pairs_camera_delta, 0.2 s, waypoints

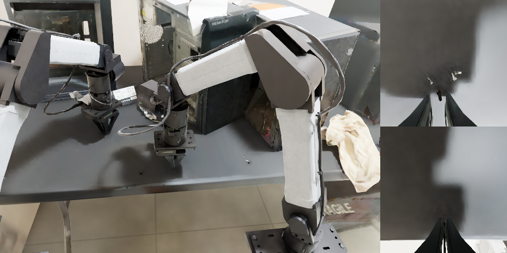R -46 99 725, -8 78 62, 99 -3 16, 4. L -261 9 825, -8 80 60, 53 -47 70, 16. Camera 553, 7 -79 -62

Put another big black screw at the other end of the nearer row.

R: position x=+4 y=+12 z=+4 rotation rx=-0.6 ry=+0.5 rz=-0.6 grip=-4 | L: position x=+0 y=+5 z=+5 rotation rx=+0.6 ry=+0.3 rz=+0.0 grip=-1
